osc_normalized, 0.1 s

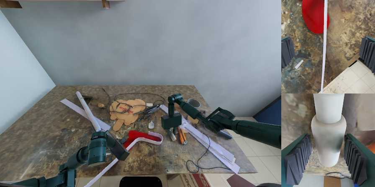R 415 -247 30, -41 -11 -91, 29 -96 -1, 39. L 267 115 134, 18 -15 -97, -68 -74 -1, 80. Base. Camera 55 1 775, 75 1 -66, 1 -100 0

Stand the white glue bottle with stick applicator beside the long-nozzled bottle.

[0.000, 0.000, 0.000, 0.000, 0.000, 0.000, 0.34, 0.000, 0.000, 0.000, 0.000, 0.000, 0.000, -1.00, 0.000, 0.000, 0.000]
